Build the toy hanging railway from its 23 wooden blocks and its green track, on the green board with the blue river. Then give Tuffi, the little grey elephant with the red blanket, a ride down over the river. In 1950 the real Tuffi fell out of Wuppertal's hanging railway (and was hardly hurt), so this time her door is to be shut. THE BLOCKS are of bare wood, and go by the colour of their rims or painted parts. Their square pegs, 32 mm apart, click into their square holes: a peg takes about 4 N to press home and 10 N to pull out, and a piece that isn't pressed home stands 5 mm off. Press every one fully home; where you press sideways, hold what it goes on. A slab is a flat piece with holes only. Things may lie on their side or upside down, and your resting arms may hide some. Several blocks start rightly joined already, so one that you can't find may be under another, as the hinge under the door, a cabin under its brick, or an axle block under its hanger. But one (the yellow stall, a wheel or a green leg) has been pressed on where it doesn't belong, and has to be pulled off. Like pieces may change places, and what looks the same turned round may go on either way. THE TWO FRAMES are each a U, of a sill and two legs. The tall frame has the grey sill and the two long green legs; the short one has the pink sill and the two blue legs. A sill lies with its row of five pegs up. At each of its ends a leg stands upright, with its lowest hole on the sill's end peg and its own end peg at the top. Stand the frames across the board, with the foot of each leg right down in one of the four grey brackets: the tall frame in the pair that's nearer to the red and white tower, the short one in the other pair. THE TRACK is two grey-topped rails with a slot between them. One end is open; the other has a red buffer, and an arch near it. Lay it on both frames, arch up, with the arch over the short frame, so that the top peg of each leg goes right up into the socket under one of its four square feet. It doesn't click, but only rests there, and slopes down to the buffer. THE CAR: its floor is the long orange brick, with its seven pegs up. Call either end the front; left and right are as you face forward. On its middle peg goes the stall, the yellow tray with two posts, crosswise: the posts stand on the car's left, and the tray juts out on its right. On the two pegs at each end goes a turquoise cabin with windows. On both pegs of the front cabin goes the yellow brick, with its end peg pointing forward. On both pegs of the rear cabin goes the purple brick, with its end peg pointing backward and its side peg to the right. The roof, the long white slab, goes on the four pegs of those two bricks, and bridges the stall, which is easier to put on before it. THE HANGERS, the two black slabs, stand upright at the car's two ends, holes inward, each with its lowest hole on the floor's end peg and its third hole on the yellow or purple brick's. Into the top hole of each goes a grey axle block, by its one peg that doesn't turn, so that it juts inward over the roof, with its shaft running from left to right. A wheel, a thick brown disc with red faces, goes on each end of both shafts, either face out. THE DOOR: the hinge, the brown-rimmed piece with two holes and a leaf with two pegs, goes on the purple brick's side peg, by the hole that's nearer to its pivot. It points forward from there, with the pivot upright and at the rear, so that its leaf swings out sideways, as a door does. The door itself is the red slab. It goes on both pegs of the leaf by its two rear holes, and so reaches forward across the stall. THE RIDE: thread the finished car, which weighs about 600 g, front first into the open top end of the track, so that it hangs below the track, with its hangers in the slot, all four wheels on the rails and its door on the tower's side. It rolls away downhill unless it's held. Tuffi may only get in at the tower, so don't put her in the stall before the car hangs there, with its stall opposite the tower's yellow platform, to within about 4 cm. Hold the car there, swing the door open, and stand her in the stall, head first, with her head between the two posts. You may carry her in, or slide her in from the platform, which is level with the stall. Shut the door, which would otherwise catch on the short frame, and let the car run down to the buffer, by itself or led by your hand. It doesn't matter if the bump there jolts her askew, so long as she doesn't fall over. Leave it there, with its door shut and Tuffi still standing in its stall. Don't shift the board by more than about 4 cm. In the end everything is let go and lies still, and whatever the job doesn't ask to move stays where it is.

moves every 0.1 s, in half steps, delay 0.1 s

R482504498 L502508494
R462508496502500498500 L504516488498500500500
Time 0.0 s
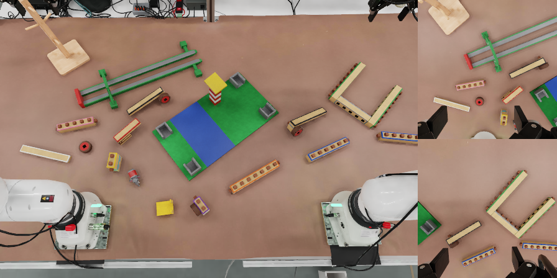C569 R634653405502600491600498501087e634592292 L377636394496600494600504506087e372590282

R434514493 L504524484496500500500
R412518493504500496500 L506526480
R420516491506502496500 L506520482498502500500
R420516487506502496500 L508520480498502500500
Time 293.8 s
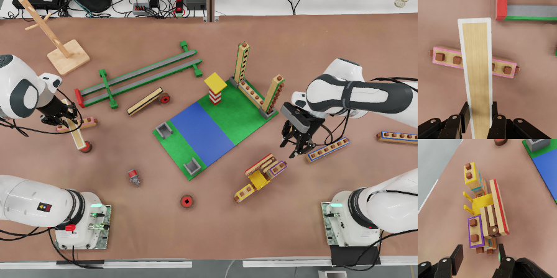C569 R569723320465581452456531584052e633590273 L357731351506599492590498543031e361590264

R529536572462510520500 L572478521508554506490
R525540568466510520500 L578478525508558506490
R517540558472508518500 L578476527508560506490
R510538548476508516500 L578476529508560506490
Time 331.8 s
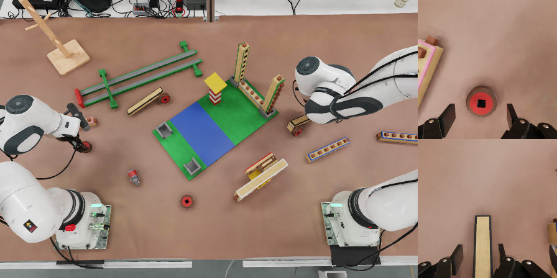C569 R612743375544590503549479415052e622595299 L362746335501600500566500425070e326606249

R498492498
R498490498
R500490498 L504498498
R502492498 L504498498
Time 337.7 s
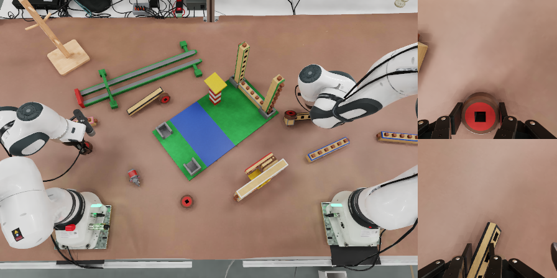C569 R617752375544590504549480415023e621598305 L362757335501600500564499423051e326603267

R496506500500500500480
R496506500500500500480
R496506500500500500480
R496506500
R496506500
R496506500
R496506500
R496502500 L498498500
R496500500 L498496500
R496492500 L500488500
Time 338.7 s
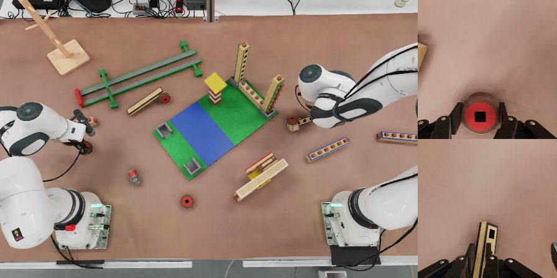C569 R617752375544590504549480415019e621598305 L362757335501600500564500423051e326603266

R496486500 L500482500
R496476500 L504474498
R496466500 L506470494e489516438
R496460500 L508472494e483520438
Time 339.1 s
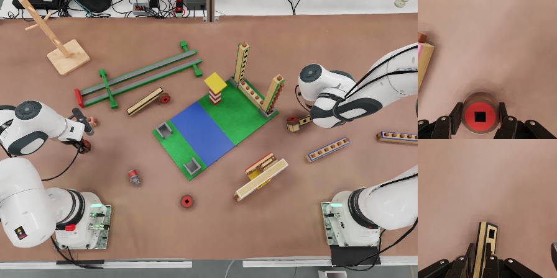C569 R617752375544590504549479415019e621598305 L361754336499600501563501422051e326603262

R496456500500502498482 L510474494
R496460498502502498482 L514482494498498494490
R496466498502502498483 L516490494498498494490
R496472496 L516496492
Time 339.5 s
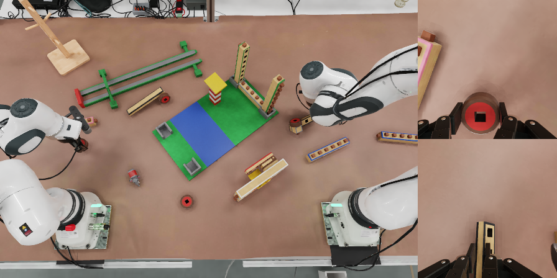C569 R617749376544590503549479415017e622597303 L360751336499600502563502423051e324605255

R496474494 L514500490
R496476494 L512502490
R496476494 L510502490
R496478496 L508502492
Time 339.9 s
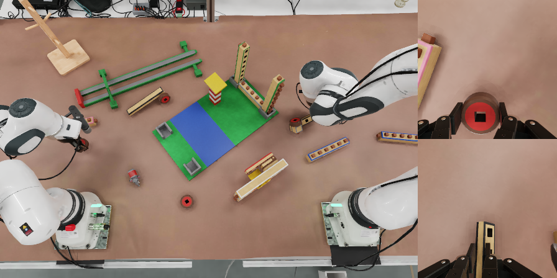C569 R617748375544590503549479415017e622597303 L361750336500600501564501423051e323606253

R498482496 L504502494
R500490496 L502502496
R502498494
R502504492
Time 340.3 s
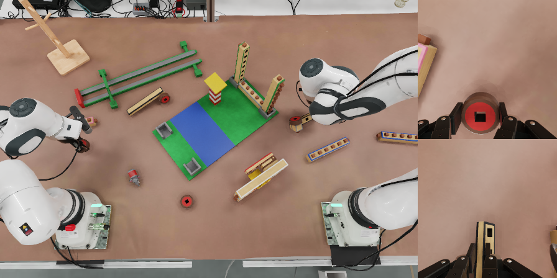C569 R617745376545589504548480415017e622596300 L362750335501600500564499423051e323606253

R502506494
R500506498
hold
R498502502
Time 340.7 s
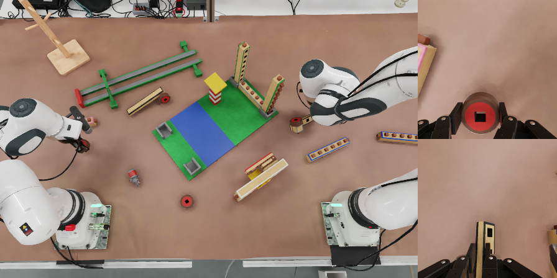C569 R617746375545589504548479415017e623596300 L362750335501600500564499423051e323606253

R498502502
R498502502
R498502502
R498502502
R498502502
R498502502
R498502502
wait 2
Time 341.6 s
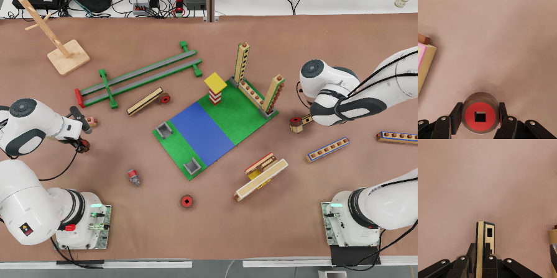C569 R617746375545589504548480415017e623596300 L362750335501600500564499423051e324606254

hold
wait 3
R508502500
R514500500
R528500500
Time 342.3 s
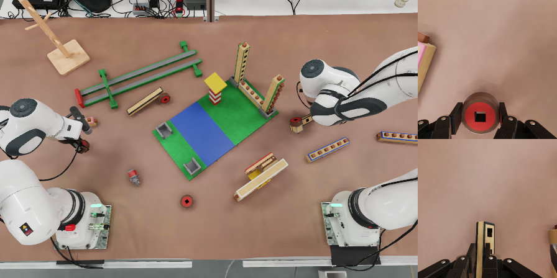C569 R617746375544590504548480415017e623596300 L362750334501600500564499423051e324606254

R540498502
R554500505496498496490
R562500507492498494490
R560500509488498490490
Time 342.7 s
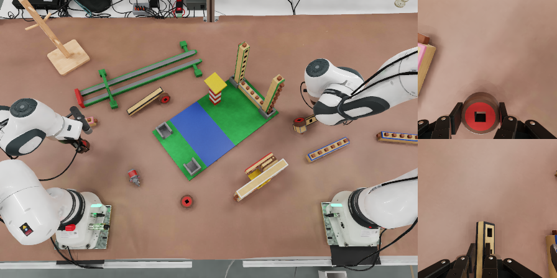C569 R622747374544590502548478415017e624596301 L362750335501600500563500423051e324606254

R554502511484498488490
R544506510480498486490
R534510514478500484490
R528516518478500484490
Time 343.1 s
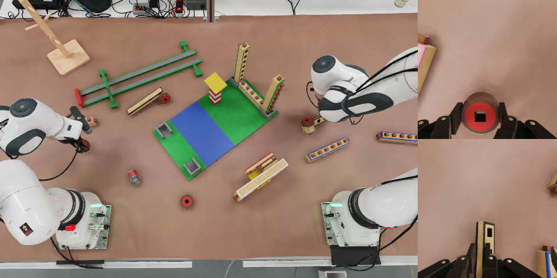C569 R630746374547588496548471417017e625596302 L362750335501600500564500423051e324606254

R526520518476502484490
R524522518476502484490
R524522518478502484490
R520522518480502486490
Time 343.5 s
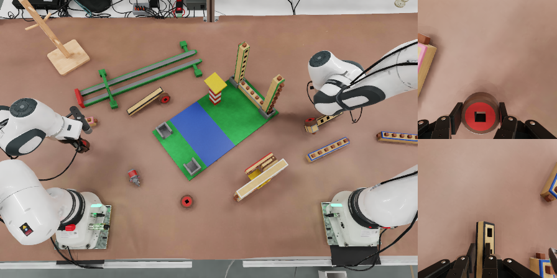C569 R633747375552585488547460421017e623598307 L362750335501600500564500423051e324606254

R518520516482502488490
R514522514486502490490
R510522512490502492490
R506518510494502492514
